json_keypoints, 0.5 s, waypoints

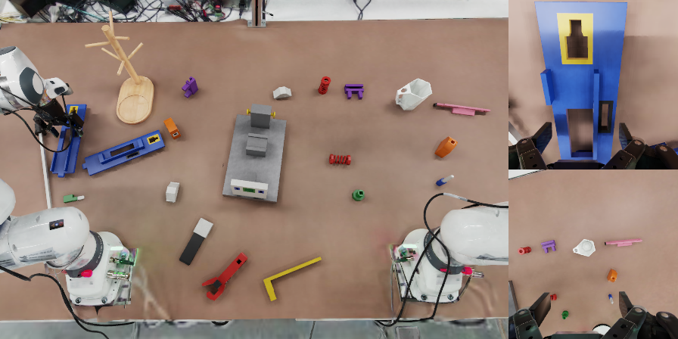R 540 -595 524, -4 -2 -100, -23 -97 3, 84. L 422 707 29, -26 -3 -96, 3 -100 2, 85. Camera -86 22 1039, 34 0 -94, -1 -100 0
{"right": {"points": [545.5, -592.5, 644.1, 552.2, -543.8, 522.8, 528.7, -645.5, 525.7]}, "left": {"points": [453.7, 710.9, 144.8, 424.2, 655.0, 30.2, 420.6, 759.7, 27.9]}}

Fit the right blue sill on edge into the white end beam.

{"left": {"points": [451.6, 711.2, 134.7, 423.4, 655.7, 19.5, 420.0, 760.4, 17.6]}}
